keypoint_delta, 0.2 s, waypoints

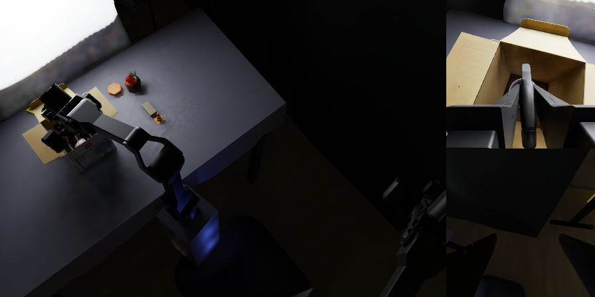R 492 841 270, 49 63 61, 77 1 -63, 86. L -466 959 544, -52 78 34, 53 -1 85, 15. Camera 1123, 0 90 44, 100 0 0

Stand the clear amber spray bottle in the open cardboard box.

R500500500500500500500500500 L500503500492500487508499513
